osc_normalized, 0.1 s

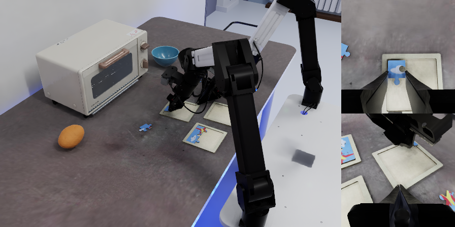R 344 -77 14, 36 73 -57, 89 -45 -1, 0. L 403 13 29, 44 4 -89, 10 -100 1, 28. Camera -95 876 758, 40 -69 -61, -86 -51 0

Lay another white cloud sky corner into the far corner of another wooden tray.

[-0.003, -0.008, -0.009, -0.011, 0.005, 0.003, 1.00, 0.003, 0.007, -0.008, -0.004, 0.011, -0.006, 0.60]
